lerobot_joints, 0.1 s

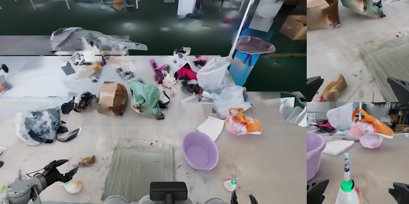R joints -160 -100 138 -122 39 -15 32, 139 -459 145, 94 -25 -21, -26 -97 2, 79. L joints 141 -45 -168 -99 -29 29 -82, 257 510 281, 72 -40 -57, -48 -88 1, 79. Camera -76 46 1174, 67 1 -74, 0 -100 0
{"right_j1.pos": -160.1, "right_j2.pos": -99.8, "right_j3.pos": 138.1, "right_j4.pos": -121.7, "right_j5.pos": 38.5, "right_j6.pos": -15.5, "right_j7.pos": 31.9, "right_grip.pos": 100, "left_j1.pos": 140.9, "left_j2.pos": -44.9, "left_j3.pos": -168.5, "left_j4.pos": -98.8, "left_j5.pos": -28.5, "left_j6.pos": 29.1, "left_j7.pos": -82.5, "left_grip.pos": 100}

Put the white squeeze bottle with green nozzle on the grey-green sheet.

{"right_j1.pos": -152.6, "right_j2.pos": -97.3, "right_j3.pos": 131.7, "right_j4.pos": -110.0, "right_j5.pos": 32.2, "right_j6.pos": -21.5, "right_j7.pos": 31.4, "right_grip.pos": 100, "left_j1.pos": 140.9, "left_j2.pos": -44.9, "left_j3.pos": -168.5, "left_j4.pos": -98.8, "left_j5.pos": -28.5, "left_j6.pos": 29.1, "left_j7.pos": -82.5, "left_grip.pos": 100}
